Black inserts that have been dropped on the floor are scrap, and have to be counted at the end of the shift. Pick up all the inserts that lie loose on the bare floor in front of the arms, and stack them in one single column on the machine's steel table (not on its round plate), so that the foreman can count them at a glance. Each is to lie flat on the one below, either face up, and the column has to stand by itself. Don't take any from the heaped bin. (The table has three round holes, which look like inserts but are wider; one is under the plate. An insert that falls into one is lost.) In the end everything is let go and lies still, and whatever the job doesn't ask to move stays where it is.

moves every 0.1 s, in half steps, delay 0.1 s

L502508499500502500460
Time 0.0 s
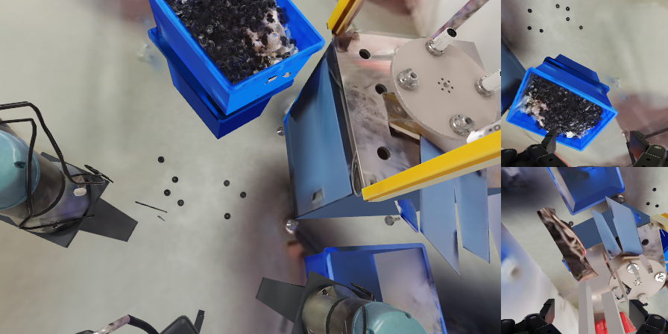C568 R690525245516588546408497538088 L446562376519588544408501538088

L502518496500502500460
L502538493500506500460
L506556491500510500490
L509588486501518502472
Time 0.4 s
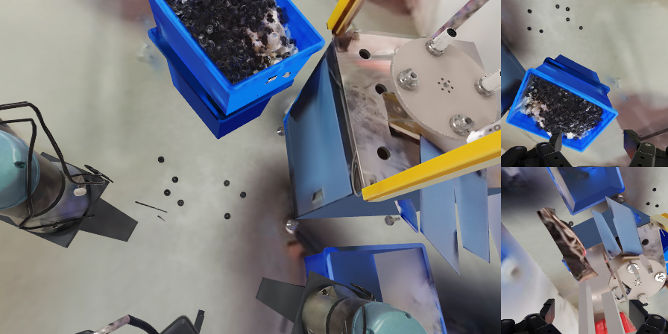C568 R690525245516588546408497538088 L446565375520588543408501539062

L511614484501524502486
L515646484500534503500
L518670484501542504500
L521692485501552504500
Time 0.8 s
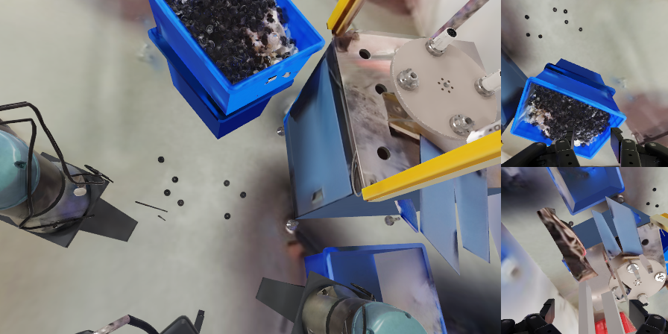C568 R690525245516588546408497538088 L448579374524588541413501549048

L524706485501558504500
L525716487501566504500
L525722487501570504500
L525724487502576506500
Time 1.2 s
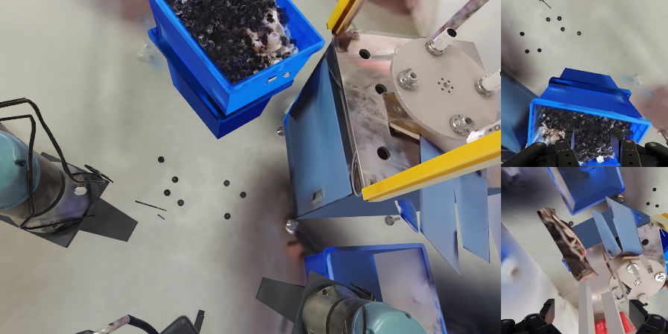C568 R690525245516588546408497538088 L451604372531589534428499569048

L525724487502578506500
L524724482502582506500
L525724479502584506500
L523724473502588506500
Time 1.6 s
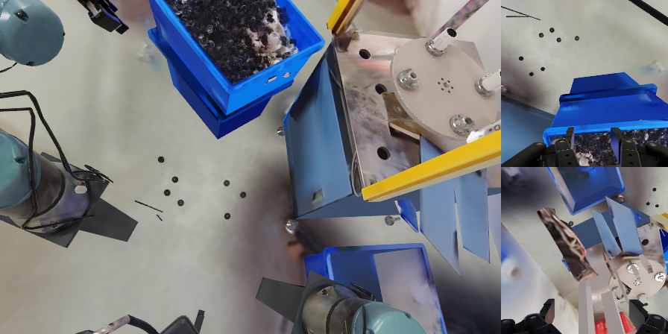C568 R690525245516588546408497538088 L454631371538589523455497589048

L521724467502590506500
L520722460502592506500
L518722454500592507500
L519720449500592507500
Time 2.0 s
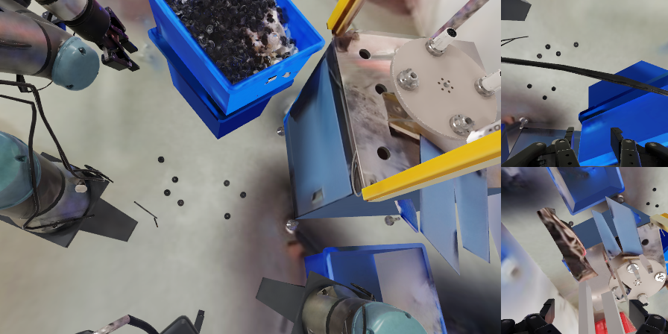C568 R690525245516588546408497538088 L457655368542590510486495599048

L518720444500592507500
L516720438499592506500
L517720435499592506500
L516718434501592504500
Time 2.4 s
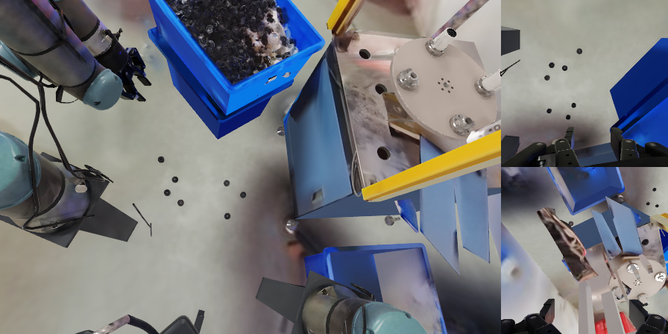C568 R690525245516588546408497538088 L459684361539592492529496596048

L513718430502590506500
L514716428502588506500
L511716424502586506500
L510716423502582506500
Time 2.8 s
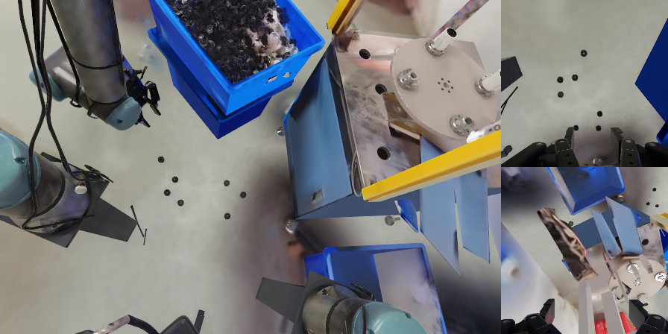C568 R690525245516588546408497538088 L461707354533593481558496581048

L510716423501580504500
L509716421501574504500
L509714421501572504500
L508714420501566504500
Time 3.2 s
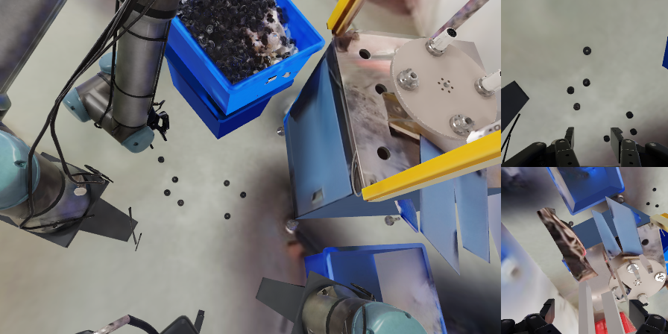C568 R690525245516588546408497538088 L463736344521593471584498555048

L508714420501562504500
L508714420501554504500
L506714421501548504500
L507704425500534503500
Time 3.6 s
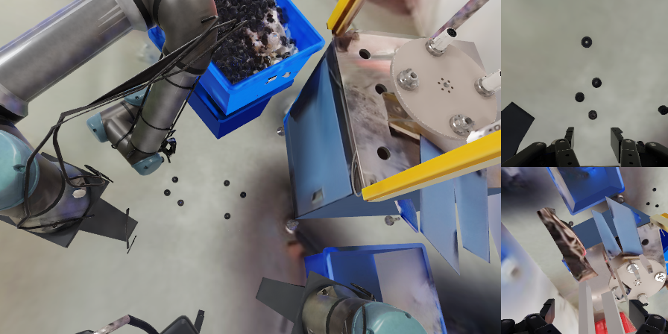C568 R690525245516588546408497538088 L464762335512594467595499532048

L506694431501522502500
L504668442501512502500
L503648450500506500500
L503618463
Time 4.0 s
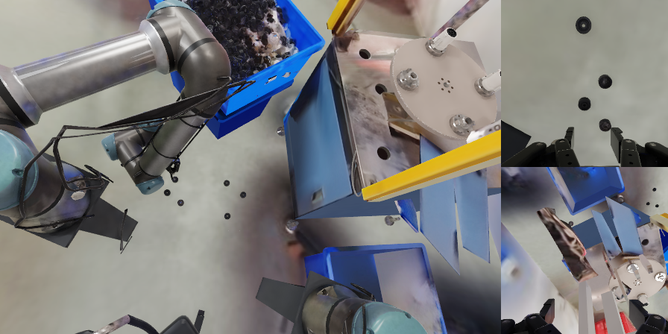C568 R690525245516588546408497538088 L465784327508594467597500524048

L501594472
L501566482
L500546490
L501528494
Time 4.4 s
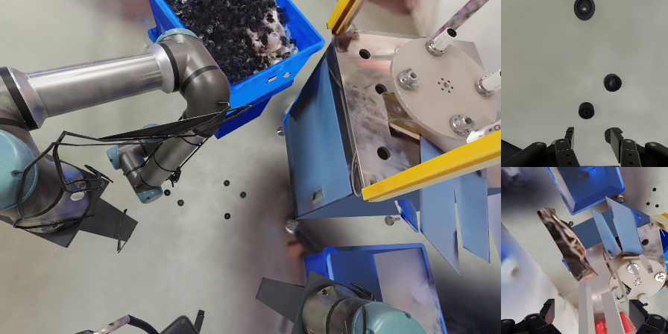C568 R690525245516588546408497538088 L465794324508594466597500523048

L500516497
L500510497
L500506497
hold
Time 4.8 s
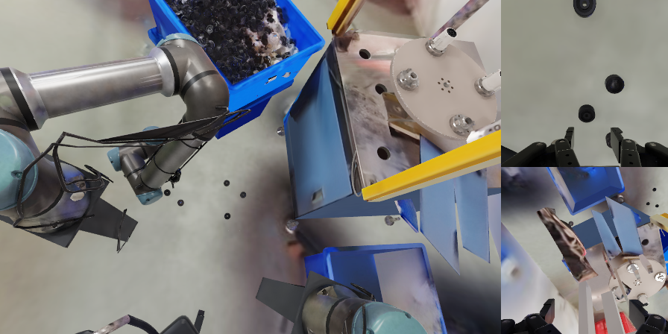C568 R690525245516588546408497538088 L465796324508594466597500523048

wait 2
L499516496
L498530491
L496552488
L497568485
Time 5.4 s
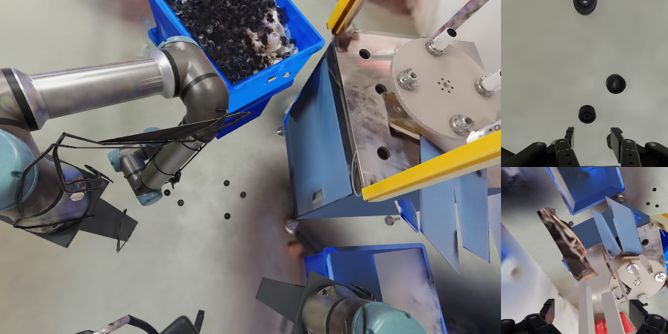C568 R690525245516588546408497538088 L465798323508594466597500523048

L497574485
L496574488
L497562492
L496550495
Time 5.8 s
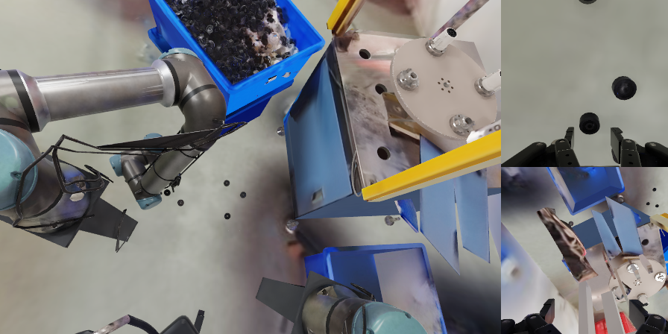C568 R690525245516588546408497538088 L465807321508594467597500523048

L498532497
L499520498
L499510498501500502460
L500504500501500502460
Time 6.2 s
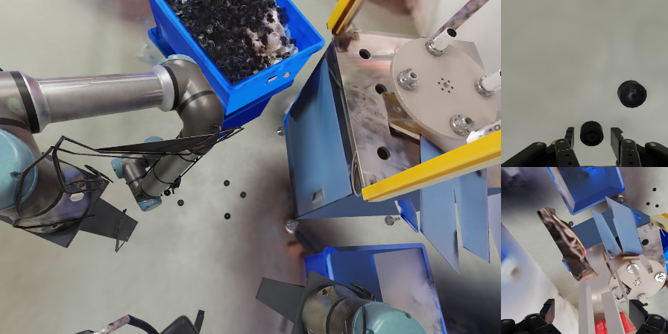C568 R690525245516588546408497538088 L465811321508594467597500523048

L500502500501500502460
L500500500
L500500500500500500464
L498498501500500500472
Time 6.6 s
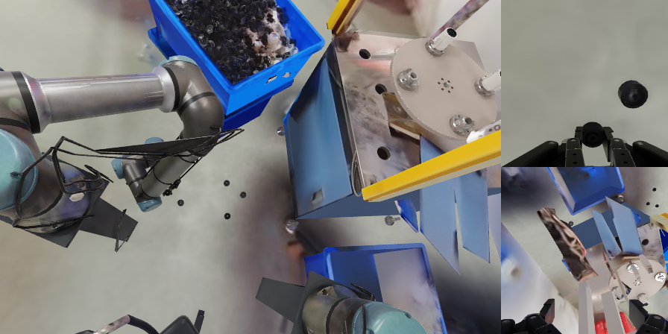C568 R690525245516588546408497538088 L465812321508594467597500523028

L498498501500500500472
L498498501500500500472
L501486502
L501472502
L512444506
L522420509
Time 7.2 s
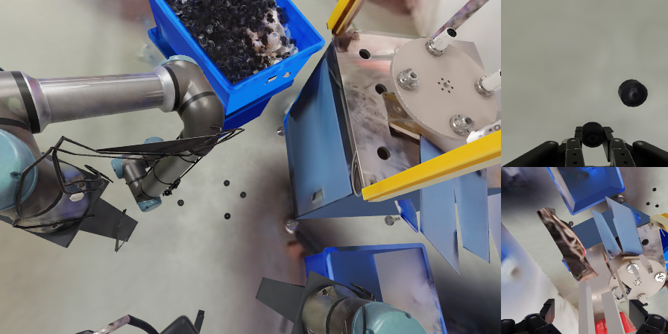C568 R690525245516588546408497538088 L464810321508594467597500523028

L542390514500498500490
L562368516500496500490
L583346515500490500490
L598330515500486500490
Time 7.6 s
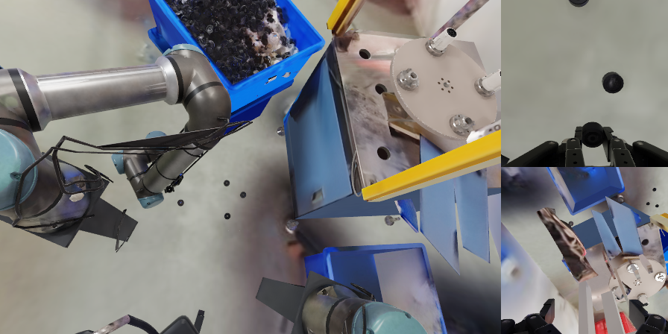C568 R690525245516588546408497538088 L469799322508594467597500524028

L607320510500480500490
L611314505500478500490
L611310502500474500490
L610308498500472500490
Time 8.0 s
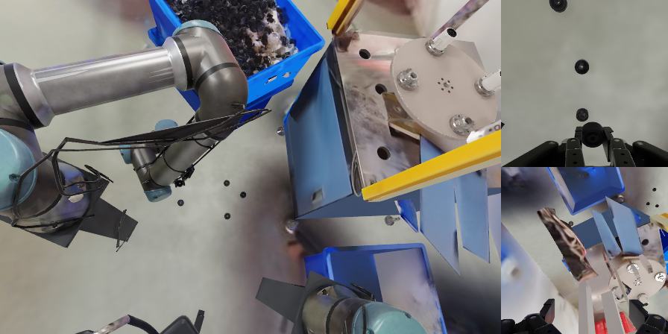C568 R690525245516588546408497538088 L483775324511594468595500532028

L609306496500468500490
L607304493500468500490
L605304494500466500490
L605302494500464500490
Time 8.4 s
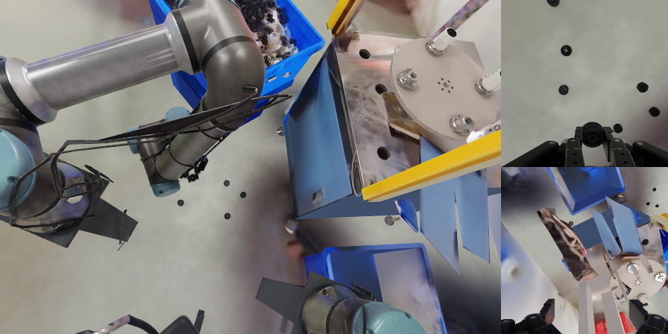C568 R690525245516588546408497538088 L497752324515594469590500544028

L605302497500462500490
L604302500500462500490
L604304503500460500490
L605304507500460500490
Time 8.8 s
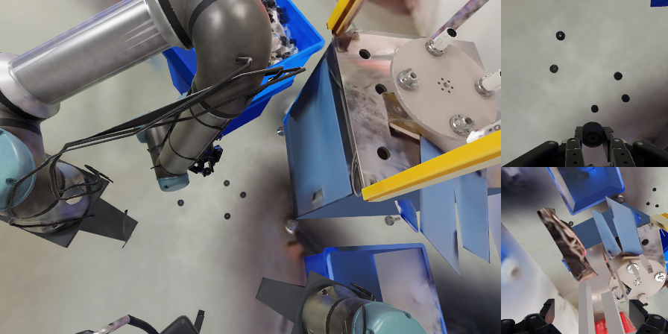C568 R690525245516588546408497538088 L508731323519594472583500556028

L607306513500460500490
L610308518500458500490
L613310526500458500490
L617312533500458500490
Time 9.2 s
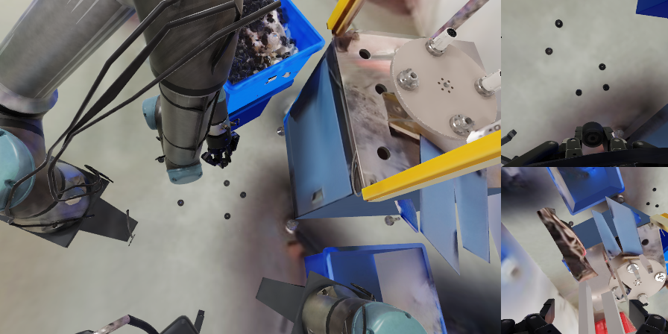C568 R690525245516588546408497538088 L523706325524594476571500571028

L623316541500460500490
L626320549500460500490
L631328560500460500490
L634334567500460500490
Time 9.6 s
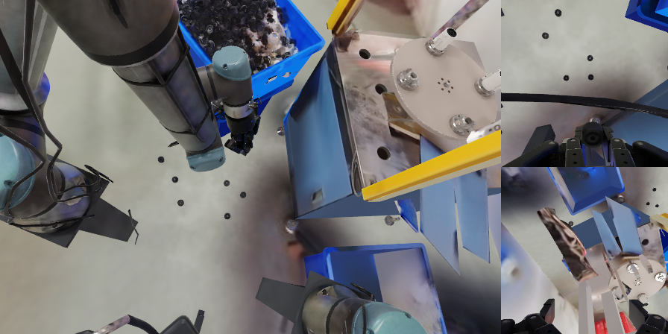C568 R690525245516588546408497538088 L536687330527594480560500580028

L638342579499462498490
L643350589499462498490
L646362601500464500490
L651372607500466500490
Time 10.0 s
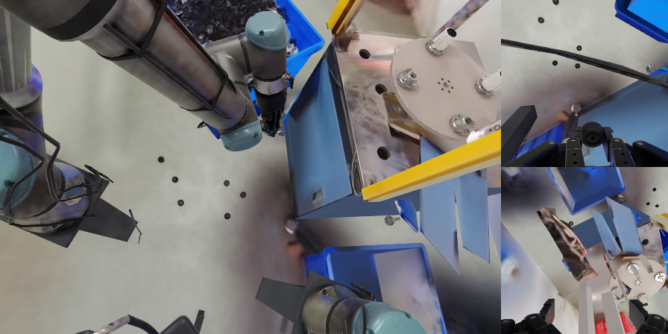C568 R690525245516588546408497538088 L555666340530594484544501590028

L654388615502468499490
L658400622500468500490
L658418630500470500490
L661430634500472500490
